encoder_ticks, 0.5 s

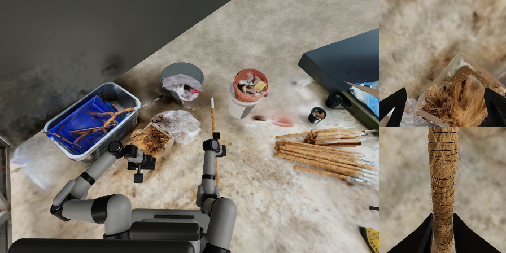R joints -9 -9 5 -92 -57 82 -51, 535 -224 153, 30 0 -95, 4 -100 1, 22. L joints -23 60 -25 -124 -29 -54 -92, 367 172 288, 2 -1 -100, -2 100 -1, 89. Camera -91 -50 1376, 56 -1 -83, 2 -100 3
1946,1945,2105,999,1402,2987,1473,22,1784,2735,1766,635,1723,1439,998,89

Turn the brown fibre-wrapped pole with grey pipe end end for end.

1882,1609,2484,1094,1451,2881,1882,0,1785,2734,1764,630,1721,1443,997,89
